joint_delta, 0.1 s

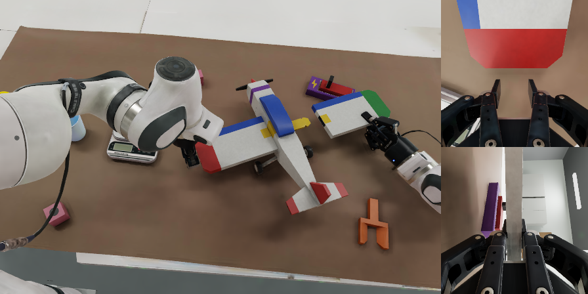R joints 1 19 -20 -145 126 95 109, 579 -383 76, 80 60 -2, 3 -1 100, 17. L joints -20 -6 -21 -136 -2 132 29, 391 117 85, -1 1 -100, -91 -42 0, 41. Camera -4 8 856, 49 3 -87, 9 -100 2

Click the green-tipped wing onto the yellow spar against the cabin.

R515476513470540503467483 L500500500500500500500499
